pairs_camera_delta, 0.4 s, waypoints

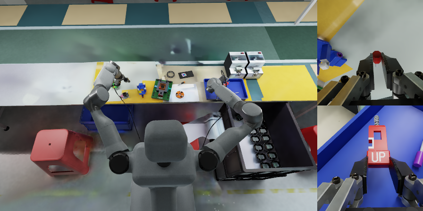R 542 -164 1441, 53 -3 85, 63 69 -37, 29. L -256 -210 1480, 31 12 94, -80 -50 32, 11. Camera 1257, 0 -47 -88

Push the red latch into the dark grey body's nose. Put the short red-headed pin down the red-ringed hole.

R: position x=-149 y=+41 z=-53 rotation rx=-0.4 ry=-5.9 rz=-9.4 grip=-13 | L: position x=+46 y=+7 z=-37 rotation rx=-4.6 ry=-1.6 rz=-27.2 grip=-11
